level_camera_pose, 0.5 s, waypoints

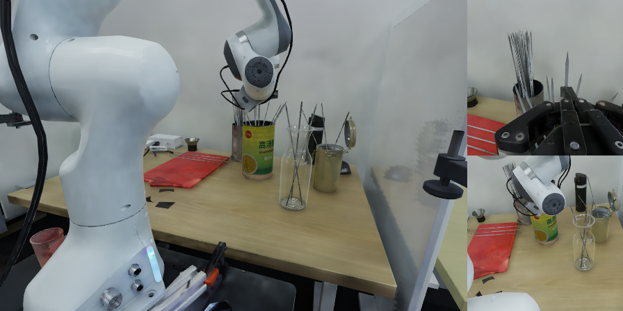R 98 76 944, 10 24 97, 99 0 -11, 3. Camera 386, 0 31 95, 100 0 0
R525519486510524597599500489003

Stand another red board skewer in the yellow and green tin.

R525519487511524597599499489000
